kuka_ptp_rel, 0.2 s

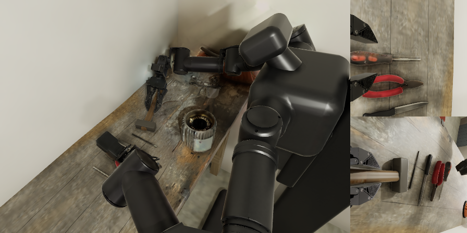R joints -54 -18 45 -51 -5 -7 83, 514 -1 28, -19 76 -62, 95 30 8, 29. L joints 89 78 84 -132 118 41 42, 371 379 77, 50 0 -87, 0 -100 0, 59. Camera -19 613 816, 38 -58 -72, -85 -53 -1

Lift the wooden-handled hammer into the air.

R: PTP_REL {A1 0.00, A2 -1.05, A3 -0.34, A4 -3.19, A5 -0.42, A6 2.50, A7 0.44}
R: GRIP(0.0)
L: GRIP(59.8)
